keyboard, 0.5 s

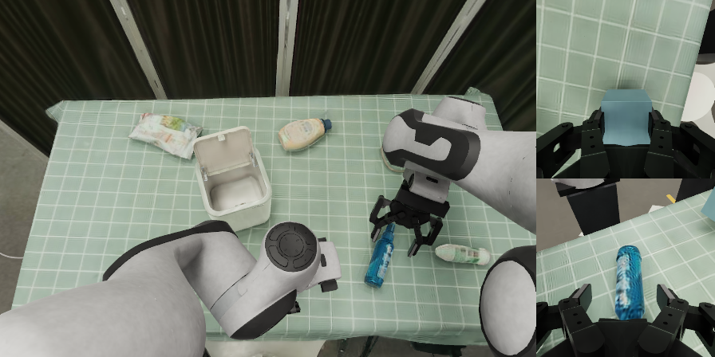R 272 803 181, -26 73 -63, -91 4 41, 72. L 34 802 97, 2 100 -2, 17 -3 -99, 42. Camera 874, 0 92 39, 100 1 0

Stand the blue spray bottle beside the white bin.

L> a4 r45 w8 x40
